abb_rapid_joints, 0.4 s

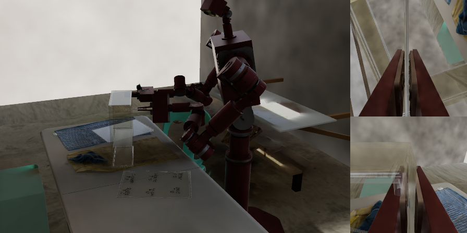R joints 132 -83 -131 -103 -33 52 50, 581 -148 304, 100 10 -1, 10 -100 0, 3. L joints 37 95 9 -92 42 91 18, 494 13 280, 98 -19 -11, -4 34 -94, 2. Base. Head 22 60. Camera 296 1954 951, 1 -94 -34, -100 -2 0
T_ROB_R: MoveAbsJ [132.5,-82.6,-130.7,-102.7,-33.1,51.6,50.0], vmax, fine, tool0;
T_ROB_R: g_MoveTo 2.6;
T_ROB_L: MoveAbsJ [36.9,95.4,9.2,-91.5,41.8,90.6,18.1], vmax, fine, tool0;
T_ROB_L: g_MoveTo 2.5;
Set_base [0.0,0.0,0.0];
Set_head [22.5,60.2];

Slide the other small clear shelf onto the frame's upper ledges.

T_ROB_R: g_MoveTo 0.0;
T_ROB_L: MoveAbsJ [35.5,94.9,8.2,-90.0,40.5,88.2,17.3], vmax, fine, tool0;
T_ROB_L: g_MoveTo 0.0;
Set_head [22.4,60.1];
